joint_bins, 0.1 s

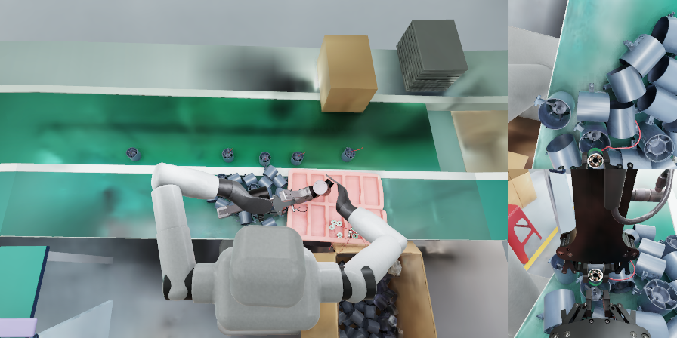R joints 30 43 -66 -82 27 -14 58, 282 -20 83, -24 87 -42, 96 27 0, 16. L joints -90 14 120 -106 63 -56 -31, 269 16 93, 0 0 -100, 96 27 -1, 22. Camera 32 29 1347, 32 0 -95, 0 -100 -1

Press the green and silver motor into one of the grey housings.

128 127 128 129 127 128 127 53 130 127 129 130 131 129 130 0
